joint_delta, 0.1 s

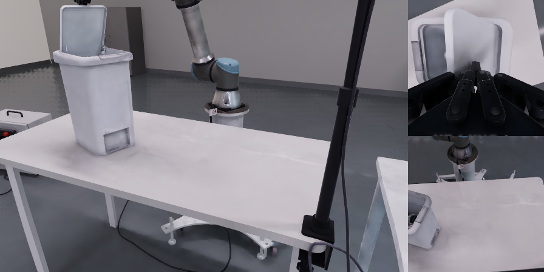R joints 104 -113 -47 -101 88 6, 684 24 461, 17 2 -98, 14 -99 1, 0. Camera 1030 1127 484, -56 -72 -40, -79 61 0

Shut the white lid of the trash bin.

R519498489497499519500
